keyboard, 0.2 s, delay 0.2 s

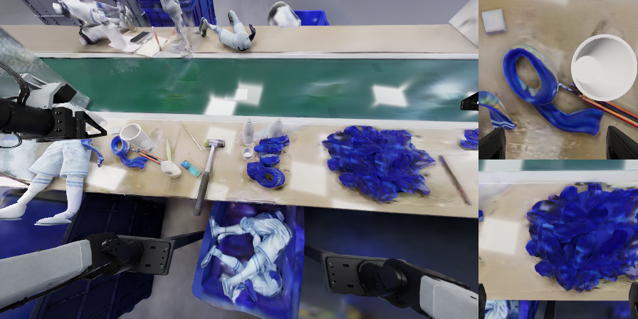R 368 145 146, 2 89 46, 100 1 -6, 98. L -430 300 227, 1 93 38, 100 -3 5, 69. Camera 450, -3 91 42, 100 3 0

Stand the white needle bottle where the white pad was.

L> d47 f5 s24 i2 e4 z7
